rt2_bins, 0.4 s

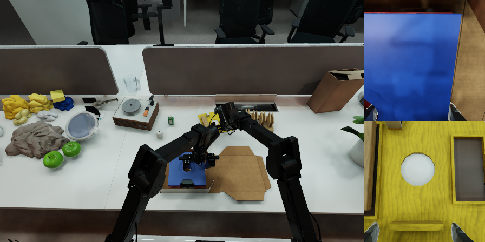R 576 -101 31, 50 14 -85, 26 -97 -1, 66. L 333 26 48, -2 1 -100, 2 -100 -1, 61. Camera -66 76 819, 66 3 -75, 2 -100 -2

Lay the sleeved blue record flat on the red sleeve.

0 130 129 118 128 128 128 56 128 128 118 128 128 128 34
